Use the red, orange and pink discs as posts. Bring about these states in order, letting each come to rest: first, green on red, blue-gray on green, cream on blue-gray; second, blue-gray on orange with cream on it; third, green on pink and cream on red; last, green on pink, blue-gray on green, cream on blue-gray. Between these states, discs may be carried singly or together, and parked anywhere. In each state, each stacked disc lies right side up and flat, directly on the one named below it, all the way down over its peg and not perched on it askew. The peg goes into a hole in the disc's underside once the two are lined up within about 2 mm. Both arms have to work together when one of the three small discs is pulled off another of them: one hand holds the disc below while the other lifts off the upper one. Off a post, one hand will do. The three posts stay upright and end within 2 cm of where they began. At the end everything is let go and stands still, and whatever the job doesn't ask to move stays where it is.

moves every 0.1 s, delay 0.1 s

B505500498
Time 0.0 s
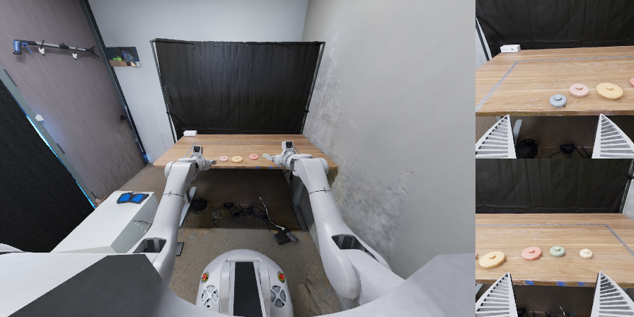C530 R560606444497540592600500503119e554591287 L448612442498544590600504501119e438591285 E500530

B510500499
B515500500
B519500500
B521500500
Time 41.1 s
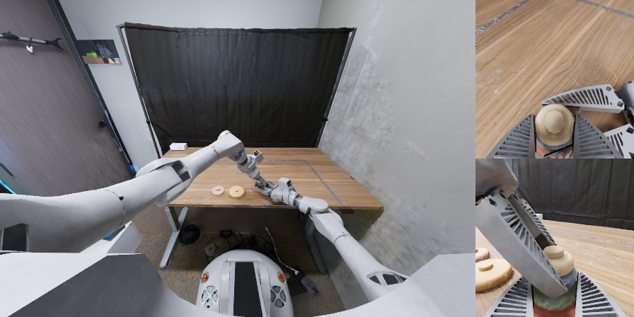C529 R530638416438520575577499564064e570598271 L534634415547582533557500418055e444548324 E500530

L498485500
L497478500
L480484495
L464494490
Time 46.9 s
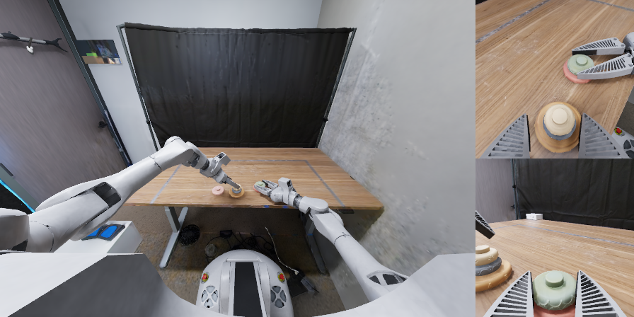C529 R530638416438520575577499564064e570598270 L490625405554572544561502421074e400555297 E500530

R500494501 L450507467513493485500
R501491501 L452509464513493485500
R499484500 L454508464512493484500
R498478498 L456508464512494484500
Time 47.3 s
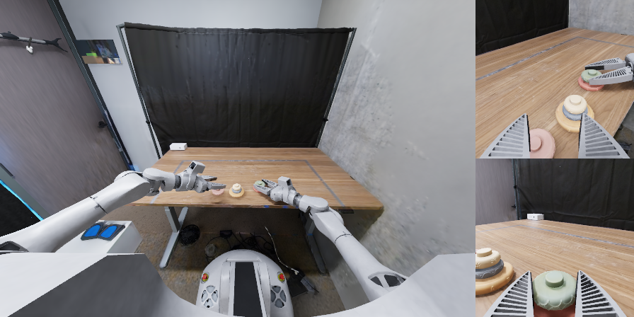C529 R529635416437521575577499564064e570598268 L470621396562545564570504429074e386560267 E500530

R487474491500502501490 L461509470510494486500
R476473485 L468507475508495488500
R461476477500502500490 L477503483506496490500
R452480472500503500490 L483501489504497493500
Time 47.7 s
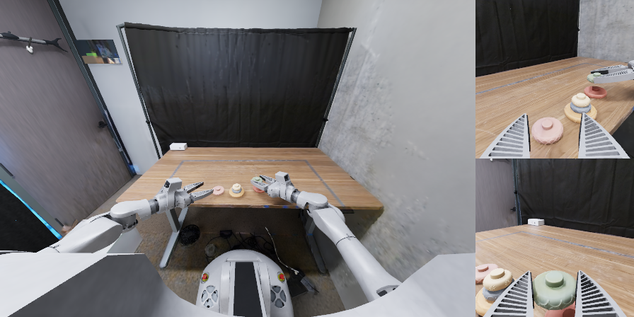C529 R522626412439520577578499562064e569600261 L457622388564526573575502434074e384562252 E500530

R447489468 L491500495502499496500
R446498468499502501490 L497500499
R449507470499503500490
R452512471500503501490
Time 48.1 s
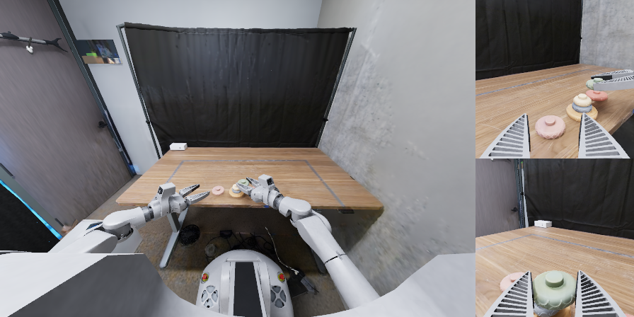C529 R501623400442521579580499560064e561602248 L454622386563521574576500435074e385564249 E500530

R461516476
R468516482500502501490
R481515490
R490514495
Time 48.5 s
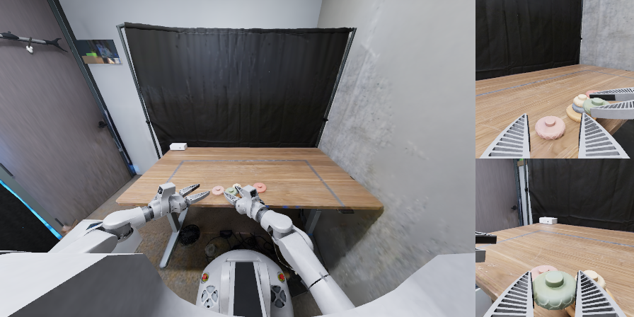C529 R486630391444521580582500557064e554601240 L454622386564521574576500435074e385564249 E500530

R497507499
R498500500
R499496501
R499497501
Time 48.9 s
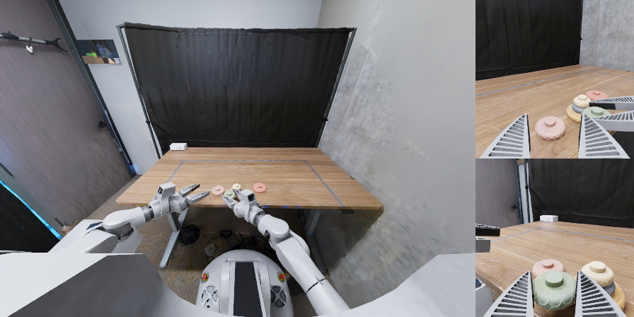C529 R485633390444521580582500557064e553601239 L454622387564521574576500435074e385564249 E500530

R499497501
R499498501
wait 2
R493499507
R486499515
R477499526
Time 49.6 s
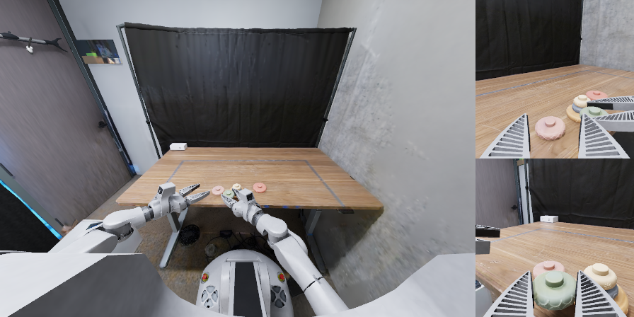C529 R482633392444521580582500557064e550600243 L454622387564521574576500435074e385564249 E500530

R470499534
R468496536
R469495535
R478500525
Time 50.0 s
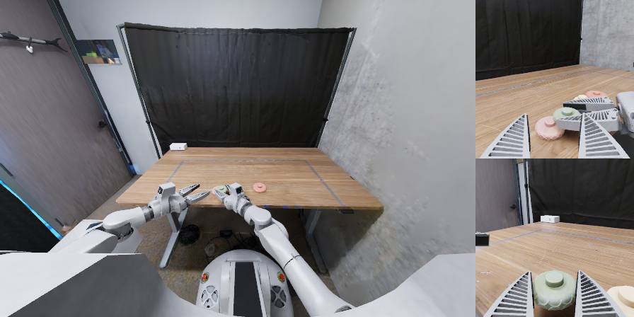C529 R471634404444521580582500557064e544599254 L454622387564521574576500435074e385564249 E500530

R486504516
R495503508
R498499504
hold
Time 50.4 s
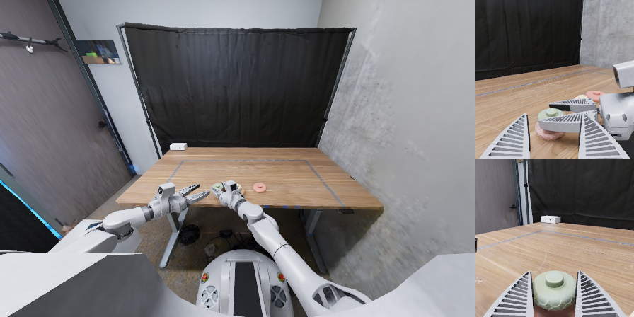C529 R466635409444521580582500557064e541597261 L454622387564521574576500435074e385564249 E500530

hold
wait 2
R501502500
R501504500
R501505500
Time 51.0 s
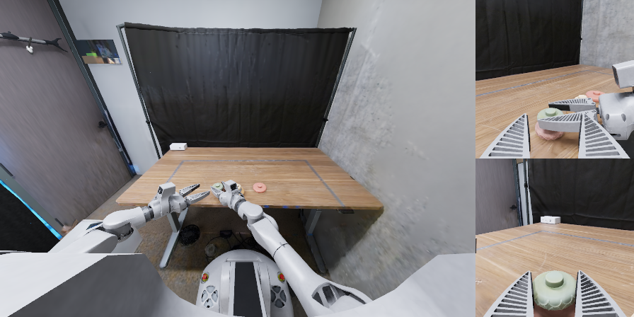C529 R466636409444521580582500557064e541597262 L454622387564521574576500435074e385564249 E500530

R501505500
R501505501
R501507500
R501508500
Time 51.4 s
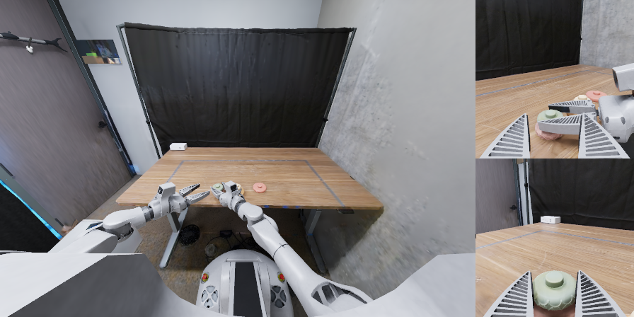C529 R466637409444520580582499557064e541597262 L454622387564521574576500435074e385564249 E500530

R501509499
R501508499
R501507499
R501507498
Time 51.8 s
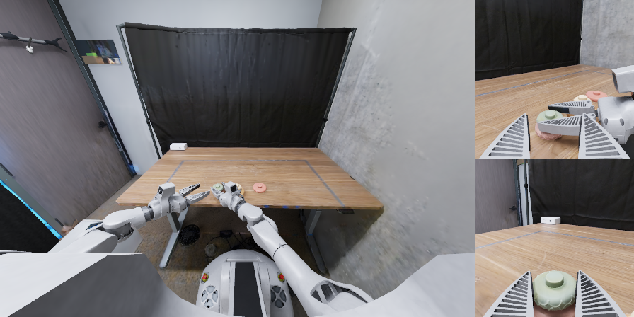C529 R466637410444519581582499557064e541597263 L454622387564521574576500435074e385564249 E500530

R501505499e505502500
R501504499
R502503500
R501502500
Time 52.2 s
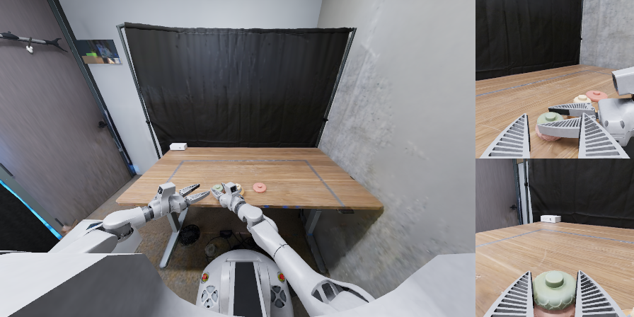C529 R466638409444520580582500557064e541597263 L454622387564521574576500435074e385564249 E500530

hold
hold
hold
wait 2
R500500500500500500519
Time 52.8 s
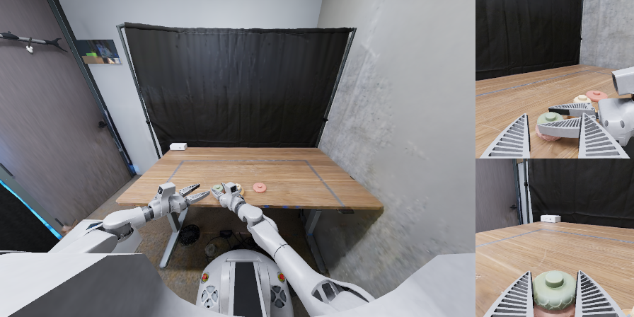C529 R466638409444520580582500557064e542597263 L454622387564521574576500435074e385564249 E500530

R500499500500500500519
R505493493500500500514
R508484487
R509473483
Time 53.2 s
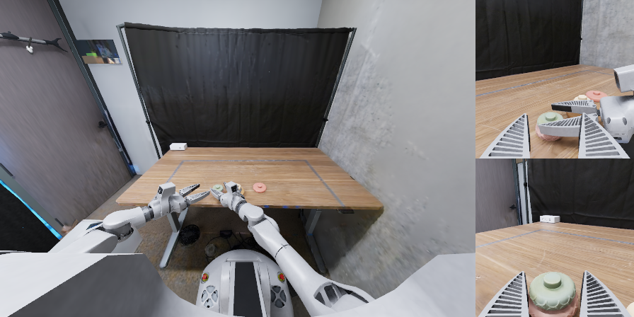C529 R468636408444520581582500557081e543598261 L454622387564521574576500435074e385564249 E500530

R510463483
R515463490496498495495
R520470496491495491495
R528481501488492487500 L509503502
